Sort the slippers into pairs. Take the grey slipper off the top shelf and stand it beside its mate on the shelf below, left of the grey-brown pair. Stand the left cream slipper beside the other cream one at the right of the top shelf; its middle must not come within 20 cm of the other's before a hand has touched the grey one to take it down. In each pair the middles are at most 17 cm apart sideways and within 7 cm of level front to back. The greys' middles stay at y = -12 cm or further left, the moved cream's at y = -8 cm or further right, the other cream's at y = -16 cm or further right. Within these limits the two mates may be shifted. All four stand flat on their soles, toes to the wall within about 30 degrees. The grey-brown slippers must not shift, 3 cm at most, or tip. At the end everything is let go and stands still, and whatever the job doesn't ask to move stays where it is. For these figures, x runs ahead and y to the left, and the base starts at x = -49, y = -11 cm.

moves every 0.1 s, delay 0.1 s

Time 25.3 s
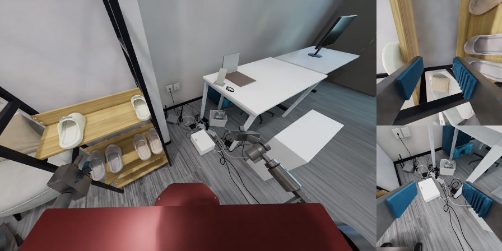C549 R591661376499564577600500502075e612624257 L363638311460527588511596475044e369598188 E500550

R500475500 L499473499499499499500e523483488
R500476500 L499475499e524484489
R500477500 L499474499
R500476500 L499475500499499500500
R500476500 L499475500
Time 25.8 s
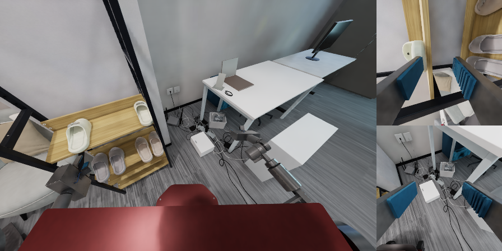C549 R591661376499564577600500502075e612624257 L363639310459528587512596475044e377600184 E500550

R500476500 L498473502
R500475500 L497473503500499500500
R500476500e505473501 L496473505
R500477500e505474501 L496473507
R501477500 L494473510
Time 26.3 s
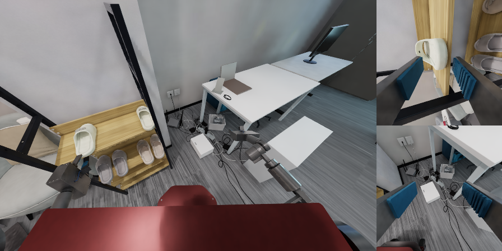C549 R590662376499564577600500502075e612624257 L361639311458529586512596474044e377602185 E500550

R500478500 L493474512500499500500
R500480500 L488471522
R500481500 L484468530
R500489499 L483472533
R500498500 L484481534
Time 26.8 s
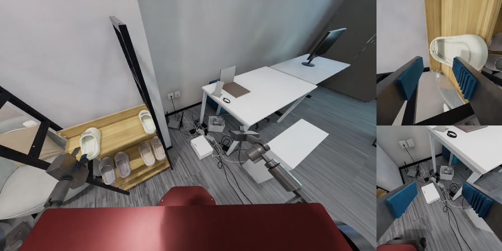C549 R590661376498564577600500502075e613624257 L354635322457529586513596474044e371605194 E500550

L489488525
L494492515
L498496507
L500497502
hold
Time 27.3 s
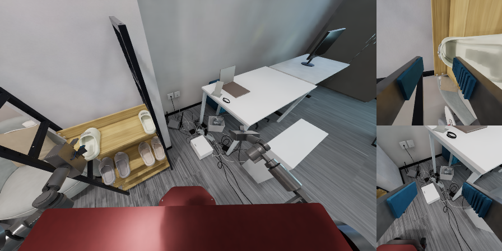C549 R591661377498564577600500502075e613624257 L350631331457528586513596475044e363605204 E500550

L501498501
hold
hold
L499501503
L498504507
L494508515501499500500
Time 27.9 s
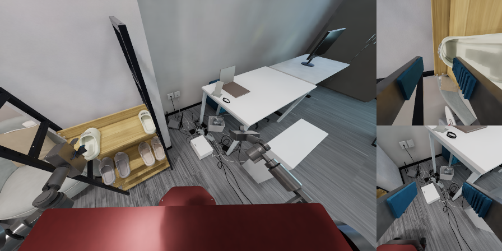C549 R591661376498564577600500502075e613624257 L349631332457528586512596474044e363605206 E500550

L490512522
L489512527
L488511529
L489509527
L490506525
